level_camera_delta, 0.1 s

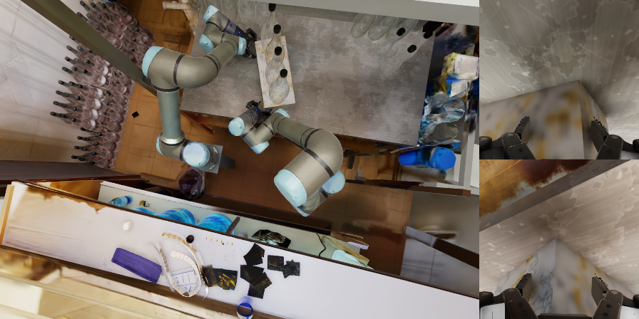R 20 1224 355, 41 75 51, -79 1 62, 70. L -21 1228 672, 74 61 -30, 38 0 93, 71. Camera 1282, -10 99 6, 100 10 0

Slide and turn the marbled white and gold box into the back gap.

R517498508501496500501 L503499498500498500499
